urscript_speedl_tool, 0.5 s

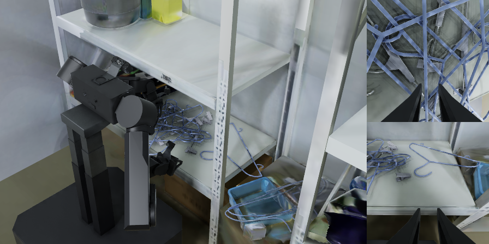R -22 1298 1485, 64 41 65, 72 0 -70, 23. L -127 1337 1893, 31 94 -16, 51 -30 -80, 23. Camera 1410, 0 59 81, 100 0 0

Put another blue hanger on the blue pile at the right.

speedl(in_tool([0.000, 0.000, 0.000, 0.00, 0.00, 0.00]), a=5) # right
rq_move(194) # right
speedl(in_tool([-0.011, -0.022, 0.056, 0.01, 0.01, -0.01]), a=5) # left
rq_move(195) # left
